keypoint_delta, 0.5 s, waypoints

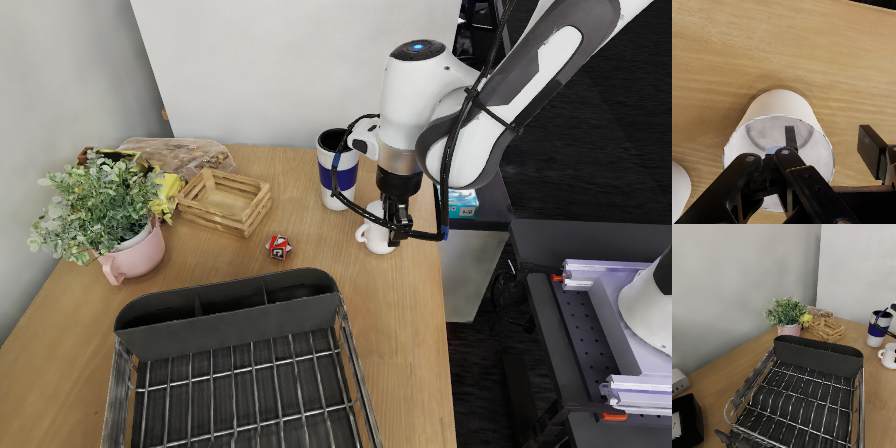R 102 594 554, -1 100 -1, 11 -1 -99, 49. Camera 662, 0 72 69, 100 0 0

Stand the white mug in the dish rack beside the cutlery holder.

R491510502506501453495501549
